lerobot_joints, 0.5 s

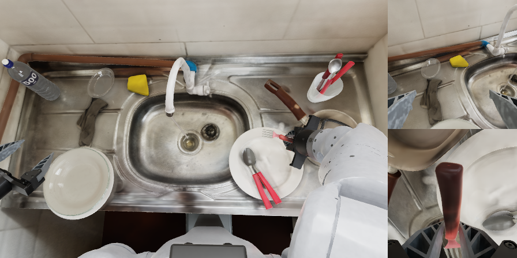R joints -108 104 64 -136 -69 33 -28, 314 -230 120, 29 23 -93, -90 38 -20, 13. L joints 3 52 -23 -124 -75 41 -52, 253 403 285, 76 -29 -58, -37 -93 -1, 83. Camera 157 1 837, 26 5 -97, 0 -100 -6
{"right_j1.pos": -107.6, "right_j2.pos": 104.0, "right_j3.pos": 64.0, "right_j4.pos": -136.1, "right_j5.pos": -68.7, "right_j6.pos": 32.8, "right_j7.pos": -28.2, "right_grip.pos": 16, "left_j1.pos": 2.8, "left_j2.pos": 52.3, "left_j3.pos": -22.8, "left_j4.pos": -124.0, "left_j5.pos": -75.3, "left_j6.pos": 41.1, "left_j7.pos": -51.9, "left_grip.pos": 100}

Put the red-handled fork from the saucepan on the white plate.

{"right_j1.pos": -115.4, "right_j2.pos": 102.1, "right_j3.pos": 58.1, "right_j4.pos": -134.5, "right_j5.pos": -76.2, "right_j6.pos": 40.1, "right_j7.pos": -33.9, "right_grip.pos": 0, "left_j1.pos": 2.8, "left_j2.pos": 52.3, "left_j3.pos": -22.8, "left_j4.pos": -124.0, "left_j5.pos": -75.3, "left_j6.pos": 41.1, "left_j7.pos": -51.9, "left_grip.pos": 100}
